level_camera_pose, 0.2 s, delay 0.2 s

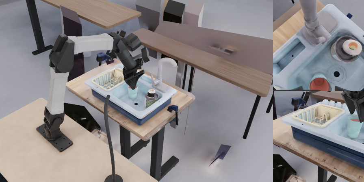R -17 772 1083, 49 87 1, 4 -1 -100, 66. Camera 881, 0 60 80, 100 0 0
R496693521549587501504499400066

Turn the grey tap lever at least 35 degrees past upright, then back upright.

R498683520558581505519493402066
